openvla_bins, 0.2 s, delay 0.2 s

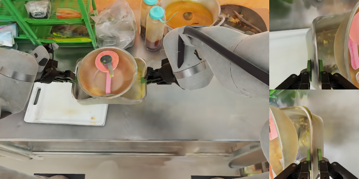R 45 -37 895, -65 18 74, 75 30 59, 17. L -245 -39 916, 59 15 79, 81 -9 -58, 18. Camera 924, -2 -43 -90

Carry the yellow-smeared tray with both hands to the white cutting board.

107 131 127 128 130 130 0 107 129 128 128 129 131 0
